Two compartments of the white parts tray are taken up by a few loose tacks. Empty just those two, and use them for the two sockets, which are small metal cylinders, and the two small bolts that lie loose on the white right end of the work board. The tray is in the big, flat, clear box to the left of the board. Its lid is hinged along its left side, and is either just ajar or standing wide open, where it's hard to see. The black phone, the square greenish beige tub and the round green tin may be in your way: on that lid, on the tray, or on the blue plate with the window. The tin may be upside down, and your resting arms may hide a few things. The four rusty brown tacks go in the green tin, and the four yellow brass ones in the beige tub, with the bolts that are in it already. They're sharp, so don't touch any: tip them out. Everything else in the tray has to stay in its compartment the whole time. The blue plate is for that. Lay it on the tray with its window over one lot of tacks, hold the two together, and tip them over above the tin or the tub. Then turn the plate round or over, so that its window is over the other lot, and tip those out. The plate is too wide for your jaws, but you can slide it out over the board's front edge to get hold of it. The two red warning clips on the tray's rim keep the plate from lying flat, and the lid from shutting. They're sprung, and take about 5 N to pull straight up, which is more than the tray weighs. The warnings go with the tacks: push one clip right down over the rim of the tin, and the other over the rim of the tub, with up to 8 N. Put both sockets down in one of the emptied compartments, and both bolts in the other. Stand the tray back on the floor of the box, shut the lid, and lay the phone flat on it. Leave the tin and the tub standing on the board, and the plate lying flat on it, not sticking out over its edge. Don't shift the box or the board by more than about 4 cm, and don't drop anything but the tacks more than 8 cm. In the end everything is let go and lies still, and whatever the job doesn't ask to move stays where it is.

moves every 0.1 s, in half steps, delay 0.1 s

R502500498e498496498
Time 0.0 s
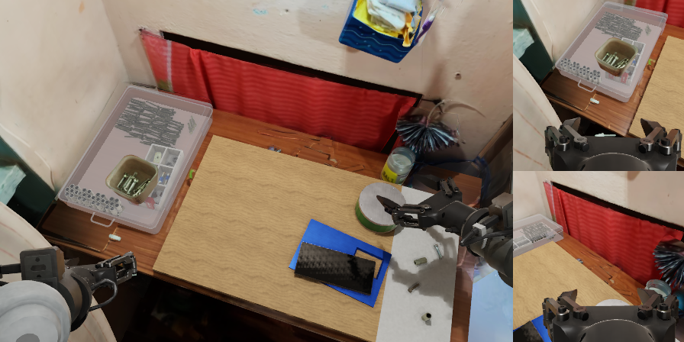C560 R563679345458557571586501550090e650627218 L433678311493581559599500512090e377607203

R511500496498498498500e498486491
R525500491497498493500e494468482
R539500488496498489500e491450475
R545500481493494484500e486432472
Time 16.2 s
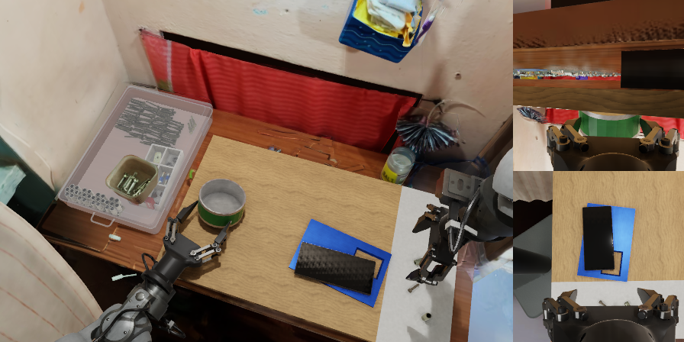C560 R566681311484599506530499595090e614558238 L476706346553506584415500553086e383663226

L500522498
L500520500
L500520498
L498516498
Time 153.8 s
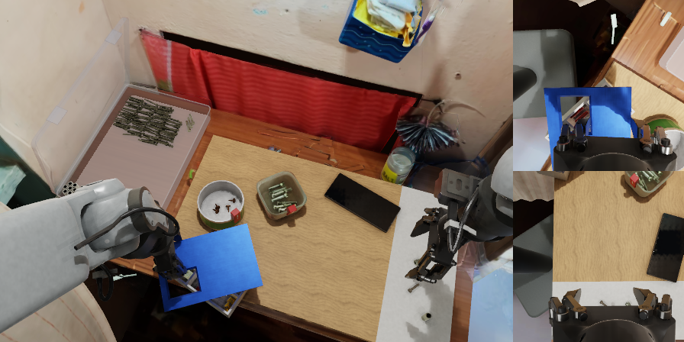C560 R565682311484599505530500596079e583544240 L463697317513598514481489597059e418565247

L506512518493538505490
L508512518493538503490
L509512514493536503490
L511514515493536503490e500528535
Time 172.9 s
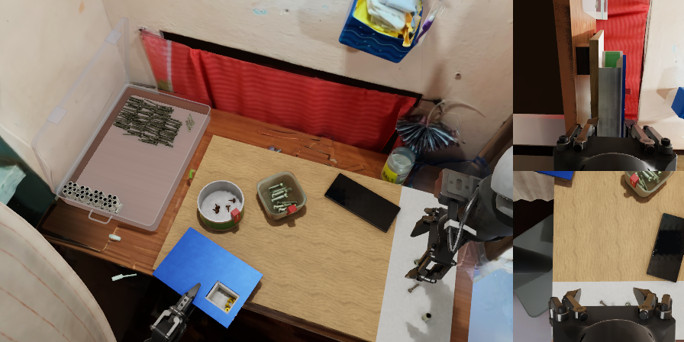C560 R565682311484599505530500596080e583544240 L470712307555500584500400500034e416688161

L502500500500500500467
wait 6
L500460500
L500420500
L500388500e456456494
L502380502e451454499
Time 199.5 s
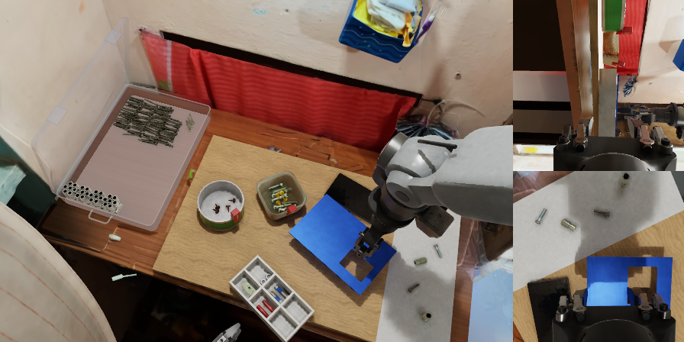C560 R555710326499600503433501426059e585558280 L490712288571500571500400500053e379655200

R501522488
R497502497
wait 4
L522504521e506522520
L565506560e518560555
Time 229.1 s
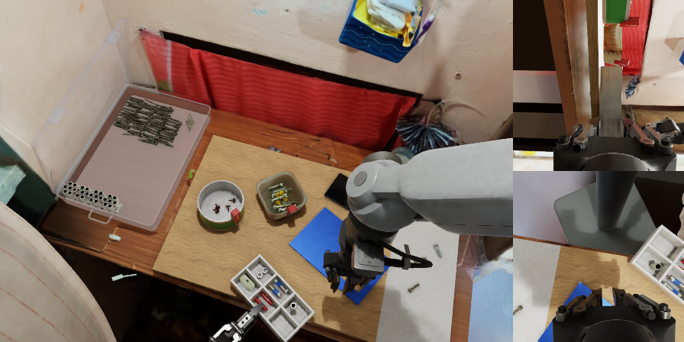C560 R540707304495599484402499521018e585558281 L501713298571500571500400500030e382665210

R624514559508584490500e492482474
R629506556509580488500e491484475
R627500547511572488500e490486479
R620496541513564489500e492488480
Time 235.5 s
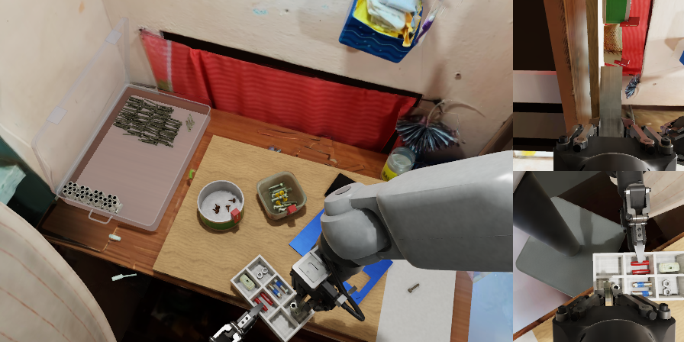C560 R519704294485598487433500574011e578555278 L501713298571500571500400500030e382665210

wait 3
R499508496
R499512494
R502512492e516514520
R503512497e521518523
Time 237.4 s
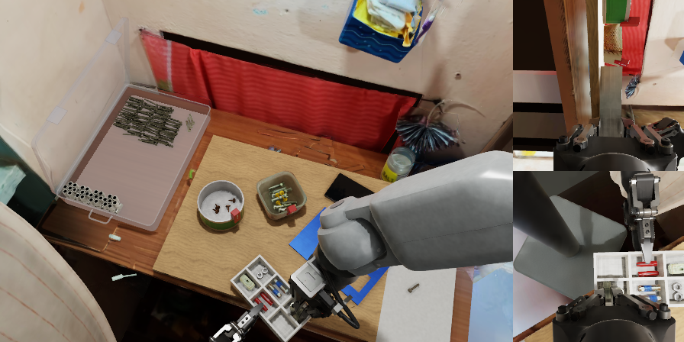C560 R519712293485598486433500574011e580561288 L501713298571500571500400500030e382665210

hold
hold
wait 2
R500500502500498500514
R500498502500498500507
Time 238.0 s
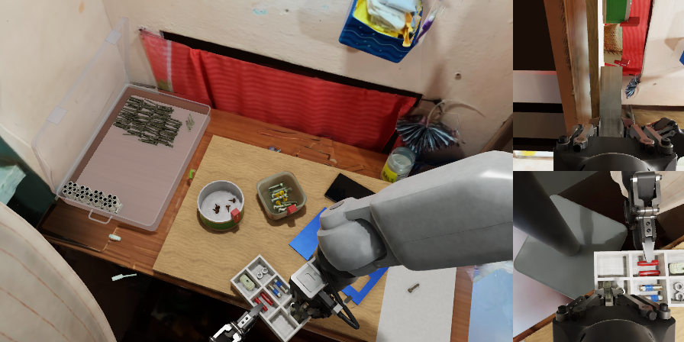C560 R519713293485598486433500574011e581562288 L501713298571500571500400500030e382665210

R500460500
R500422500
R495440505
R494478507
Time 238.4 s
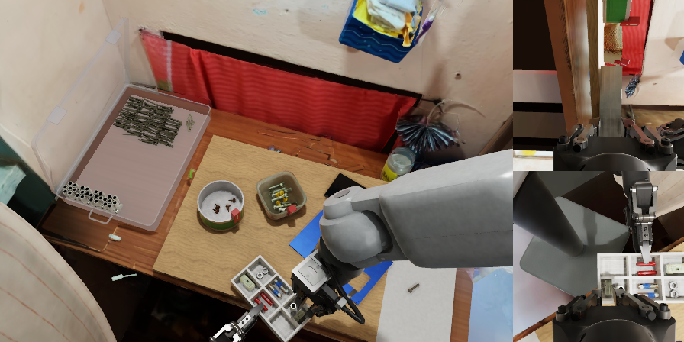C560 R519705292486598486432501573018e584559283 L501713298571500571500400500030e382665210

hold
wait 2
R507502504e501498496
R531512517503504497500e498494489
R567522540508506494500e496488483
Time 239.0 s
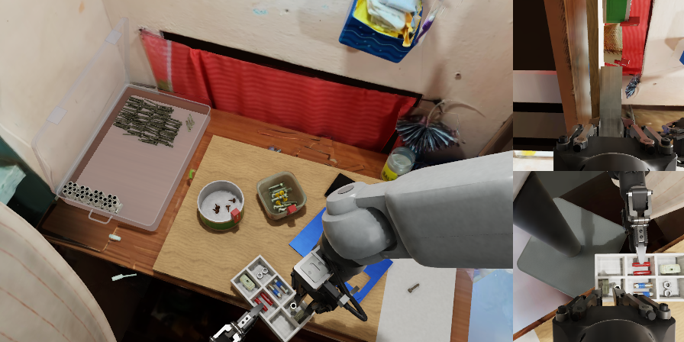C560 R520703294485598487432500574018e585558280 L501713298571500571500400500030e382665210

R598528549510508490500e491484475
R626530553511510488500e488480471
R643524546511512486500e485478468
R653516538509514486500e483478465
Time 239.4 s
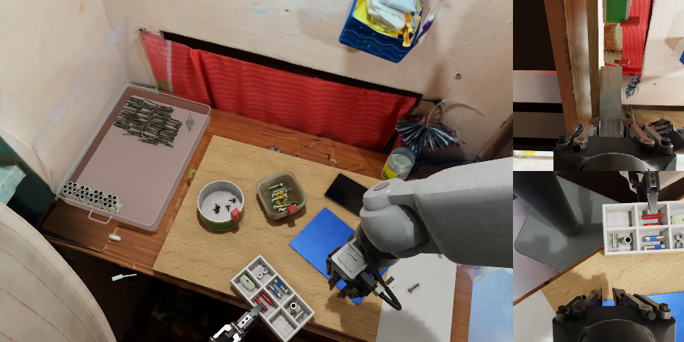C560 R540709303490599494436498576018e584555276 L501713298571500571500400500030e382665210

R651508523507514487500e483480465
R643500513507514489500e485482468
R623494501504514491500e486484470
R594492494504512493500e489488475
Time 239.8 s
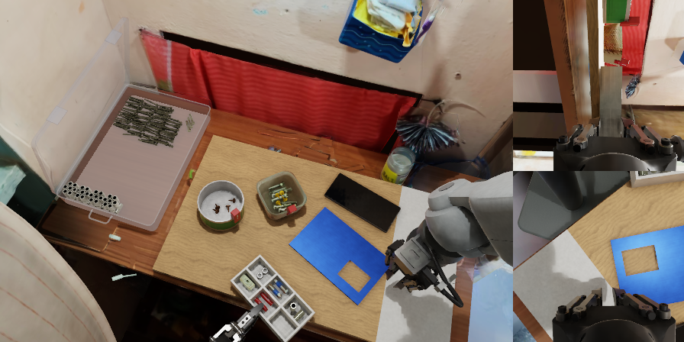C560 R568710307497600499442499581018e581551270 L501713298571500571500400500030e382665210

R557494494503506495500e493492484
R525496497e497496493
R506498499
hold
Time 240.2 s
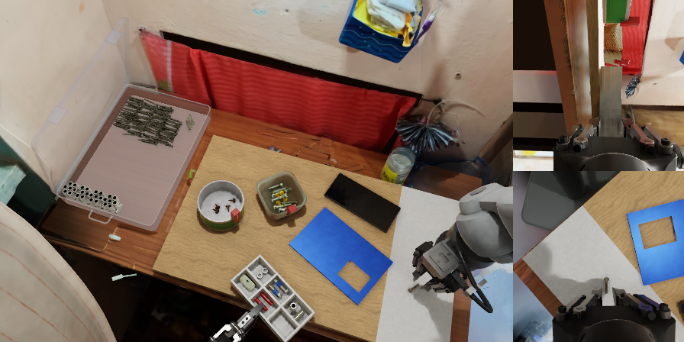C560 R578709307500600501445500584018e580550267 L501713298571500571500400500030e382665210

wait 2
R502512500
R502520502
R501524496498502502500e532516522
R500520498e537516517
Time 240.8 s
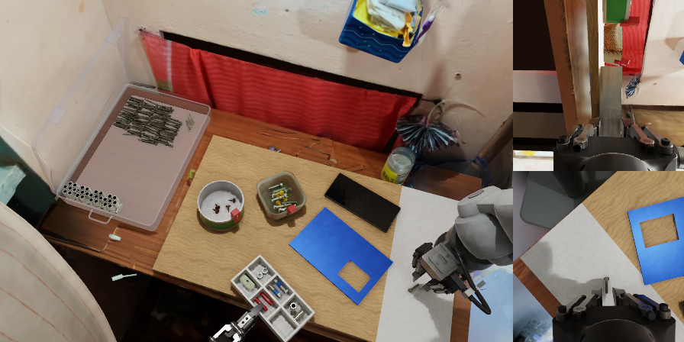C560 R579712307501600501445499584018e581551269 L501713298571500571500400500030e382665210

R496516501
R496514501
R498516502
R500516502
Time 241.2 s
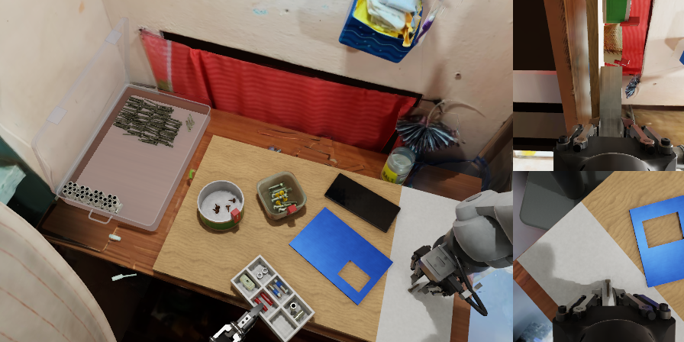C560 R578715307500600501446500584018e585553272 L501713298571500571500400500030e382665210

R500510502
R500504502
R499502504
hold
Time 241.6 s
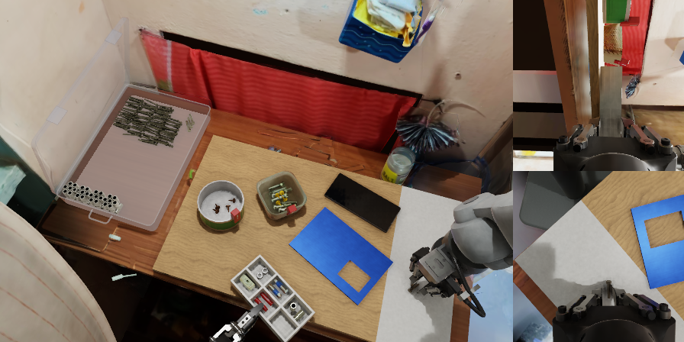C560 R578716306500600500446500584018e585554274 L501713298571500571500400500030e382665210

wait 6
R498502500e498500502
R498504500e499502504
R498504498e499502504
R498504498e499502504
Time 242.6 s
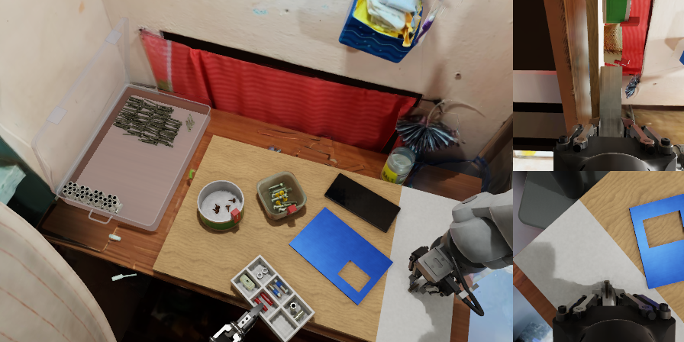C560 R578717307500600501446499584017e585554275 L501713298571500571500400500030e382665210

R500504498500502500505
R501504496500502500505
R501504496500502500505
R500502498500502500505
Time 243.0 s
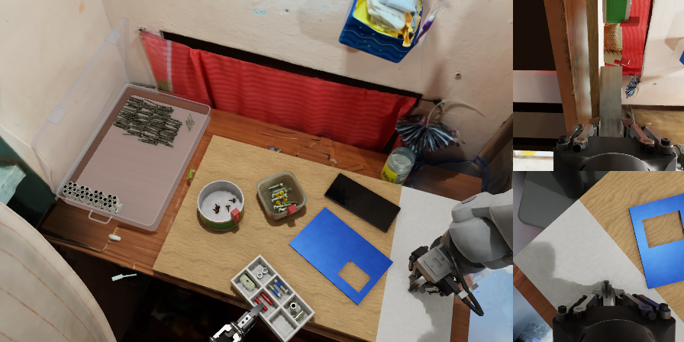C560 R578717307500600501446499584016e585554275 L501713298571500571500400500030e382665210

R500502498500502500505
R500504498500500500505
R500504498500500500505
R500504498500500500505
R500504498500502500484
R500504498500502500484
R501502494498500500490
R499500494
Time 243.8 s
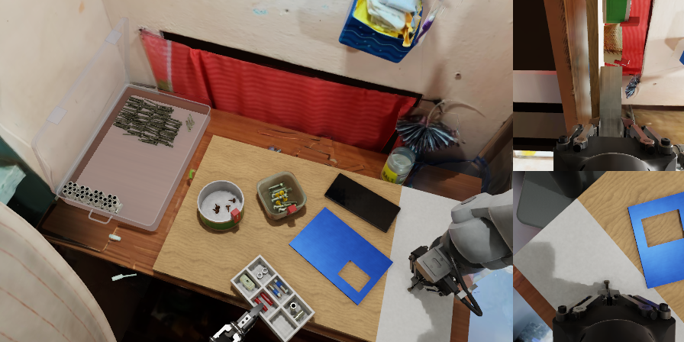C560 R578717308500600501446499584003e585554275 L501713298571500571500400500030e382665210

R499500494
R501500496
R501500496
R501500496
R501500496
R501500496
R501500496
hold
R500482498e494488480
R500438500e488466434
R503404505e483454394
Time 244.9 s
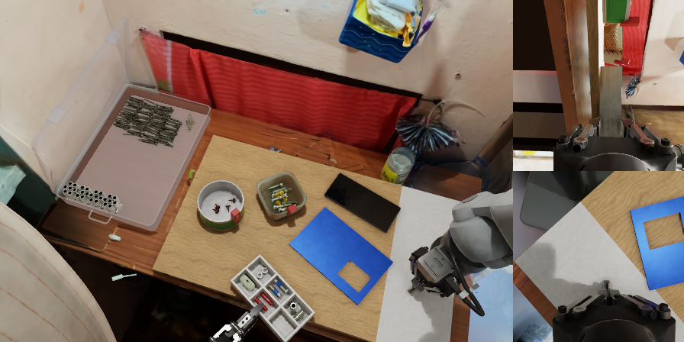C560 R578714306500600499446501584003e584553272 L501713298571500571500400500030e382665210

R504414511e485462404
R504456511e493482449
R503486505
R502498500
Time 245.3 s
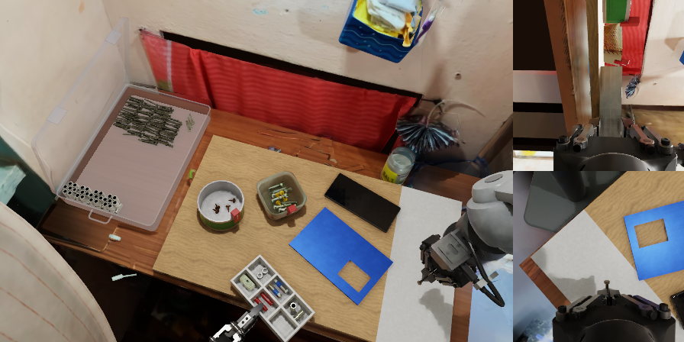C560 R578702307500600500446500584003e582547258 L501713298571500571500400500030e382665210

hold
hold
R495502497498498500497e498500502
R483504494496490499497e498502510
R463508490494478499497e498506520
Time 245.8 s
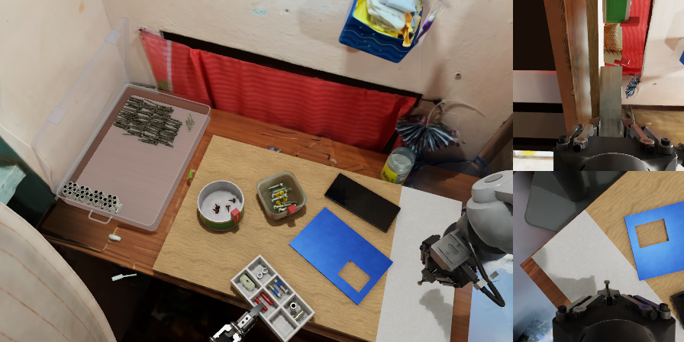C560 R578702306500600500445500583003e582547259 L501713298571500571500400500030e382665210

R448514484490466498497e499510531
R433518479488458497497e501514541
R419518476488450497497e502518548
R412516472488444497497e503522552
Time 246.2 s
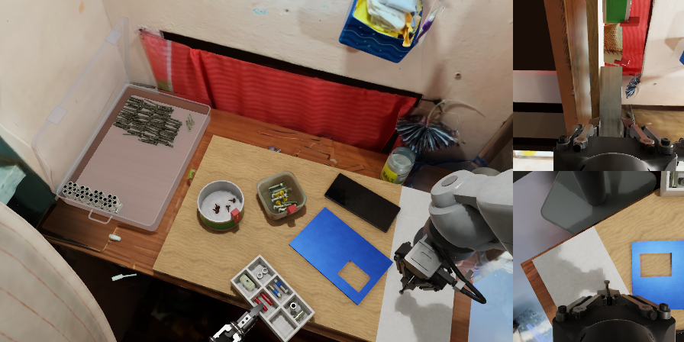C560 R567704303504600493426507566003e582549265 L501713298571500571500400500030e382665210

R404512470488440499497e504526556
R398508469491438502497e503528558
R394504470495438505497e503532558
R392500468497438505497e503534558
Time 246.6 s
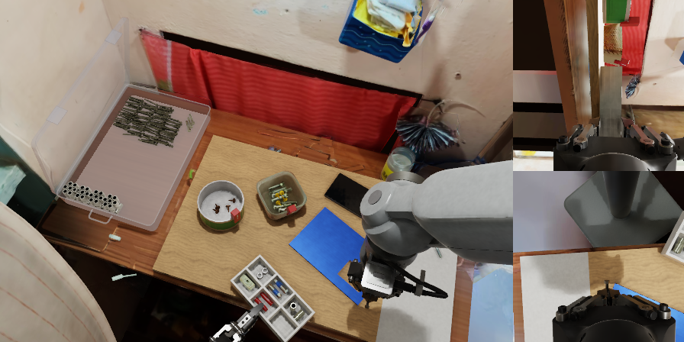C560 R549706297509599489405512528003e583554276 L501713298571500571500400500030e382665210

R392494472500440508497e503536558
R393486474502446511497e505536552
R397480475503452513497e504536548
R404478479505458513497e505534542
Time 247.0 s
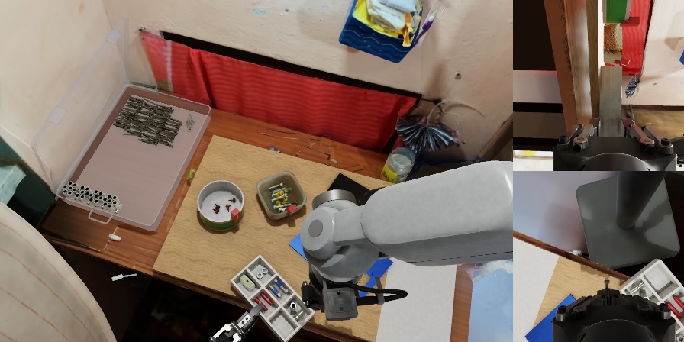C560 R529704292508599494401508488003e583561286 L501713298571500571500400500030e382665210

R416476481505464513497e504530536
R429476486506472512497e504526530
R447480488506480510497e501520521
R465488492503488507497e501512513
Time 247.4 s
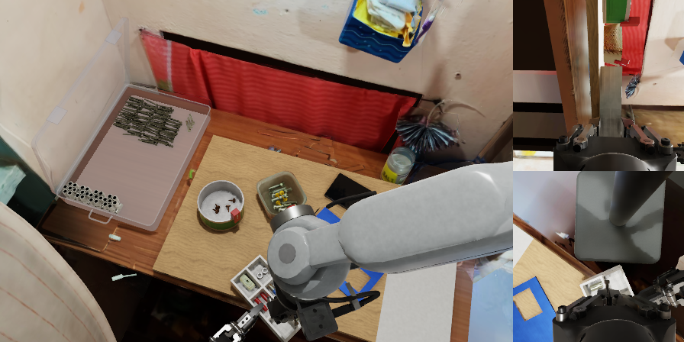C560 R514700289502600500406501465003e584566292 L501713298571500571500400500030e382665210

R487496495e501506506
R496498499
hold
hold
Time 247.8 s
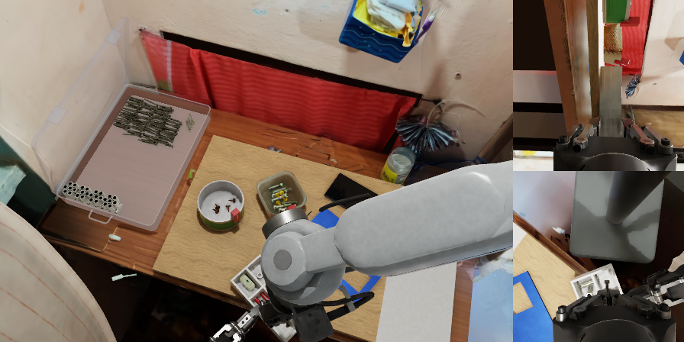C560 R511699288500600500408500462003e584567294 L501713298571500571500400500030e382665210

hold
R498504502
R498510502
R496514501
R498516500
R500516500
R502516500
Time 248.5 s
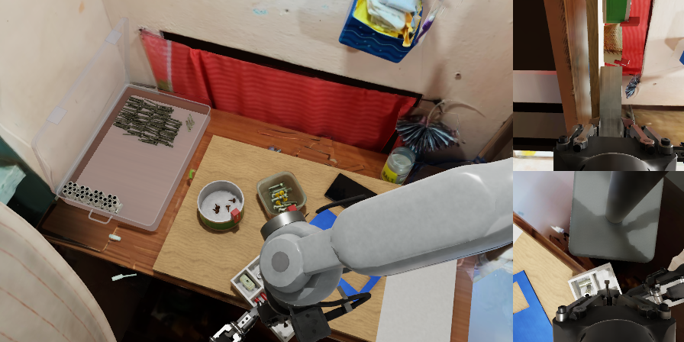C560 R510701289499600500408500462004e583568295 L501713298571500571500400500030e382665210

R502516500
R502516498
R502514498
R502516498
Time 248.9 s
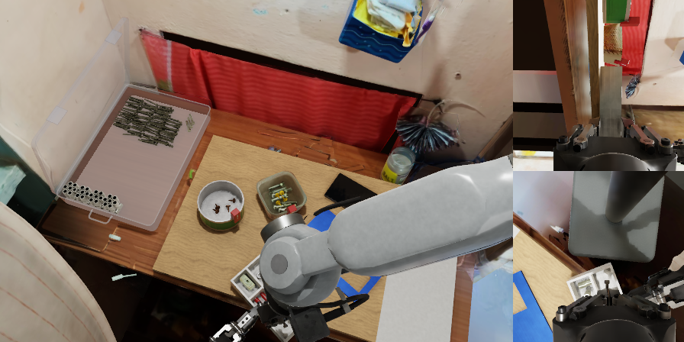C560 R510704289499600500408499462004e581570297 L501713298571500571500400500030e382665210

R500516498
R503516497
R503516497
R503516497
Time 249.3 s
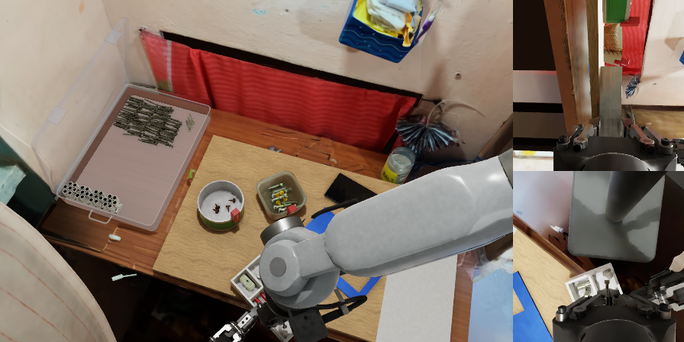C560 R510706289499600500408499462004e580571298 L501713298571500571500400500030e382665210

R503516497
R503516497
R503516497
R503516497
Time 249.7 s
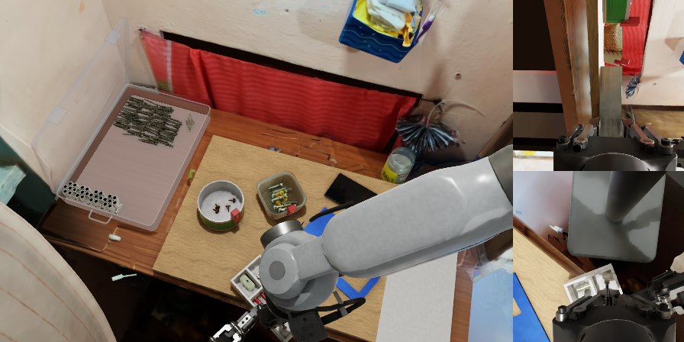C560 R510709289499600500408499462004e578572300 L501713298571500571500400500030e382665210

R503516497
R502516498
R502516498
R502510498
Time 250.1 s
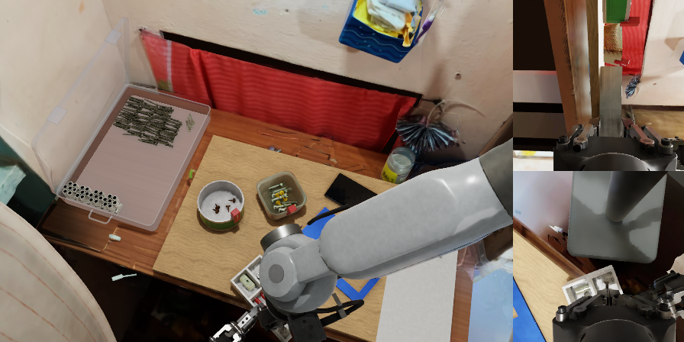C560 R510712289499600500408500462004e577573301 L501713298571500571500400500030e382665210

R500506498
hold
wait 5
R500498500502500500516
R500496500502500500516
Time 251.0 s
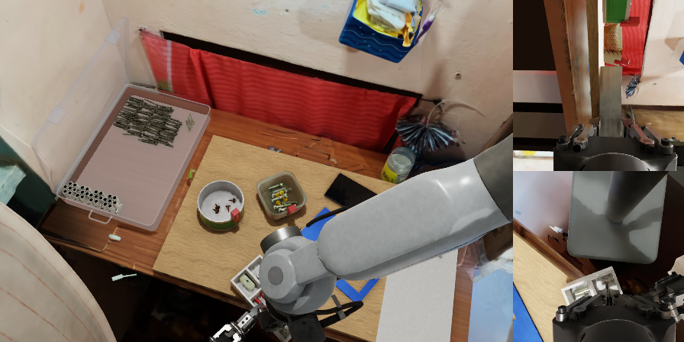C560 R510713289500600500408500462004e577573301 L501713298571500571500400500030e382665210

R500460498500500500513
R500426498500500500505
R495406505
R495402505
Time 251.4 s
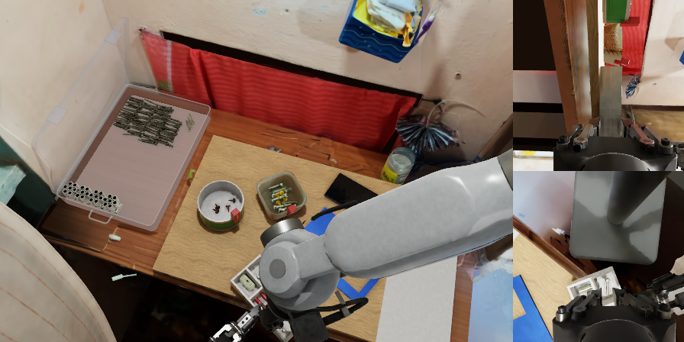C560 R511704288501600500408501462018e580570297 L501713298571500571500400500030e382665210

R492438506
R492476508
hold
hold
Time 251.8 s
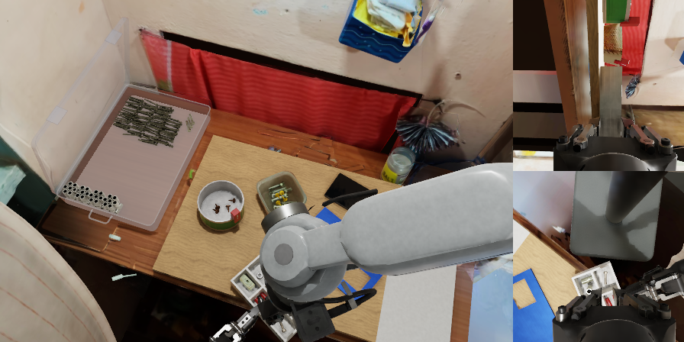C560 R510694289500600501408500462019e586566291 L501713298571500571500400500030e382665210

hold
R501500504e504500499
R500506518502502502500e505500497
R503514544503504505500e506496493
R508520563505506507500e507494489
R519524580508508508500e507492485
